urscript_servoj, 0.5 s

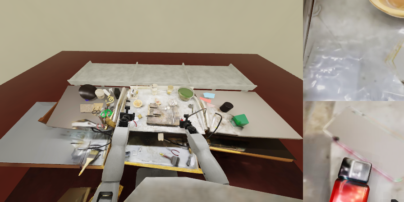R joints 8 -13 7 88 -18 -31 -9, 560 -267 282, 74 -2 -68, -3 -100 0, 53. L joints -5 8 0 -96 -1 41 0, 598 292 380, 77 10 -63, -1 -99 -16, 89. Torso joints -170. Base. Camera 160 60 1114, 63 0 -77, 0 -100 0
servoj([0.1371, -0.2314, 0.1185, 1.5338, -0.3188, -0.5368, -0.1533]) # right
rq_move(106) # right
servoj([-0.0918, 0.1416, 0.0038, -1.6827, -0.0191, 0.7107, -0.0025]) # left
rq_move(3) # left
set_torso([-0.170])
set_base([0.000, 0.000, 0.0000])

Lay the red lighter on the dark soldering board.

servoj([0.1371, -0.2314, 0.1194, 1.5296, -0.3173, -0.5296, -0.1459]) # right
rq_move(255) # right
set_base([0.000, 0.000, 0.0001])
